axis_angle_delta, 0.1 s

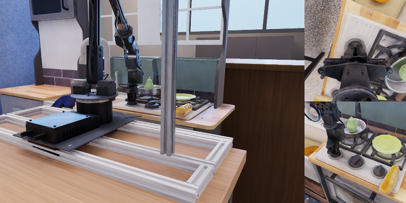R 246 70 27, 1 0 -100, 94 34 1, 8. Camera -412 -408 191, 84 50 -21, 52 -86 0

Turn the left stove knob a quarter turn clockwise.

position: 0.0 0.0 0.2; rotation: 0.01 -0.01 -1.00 12.2; gripper: 0.0
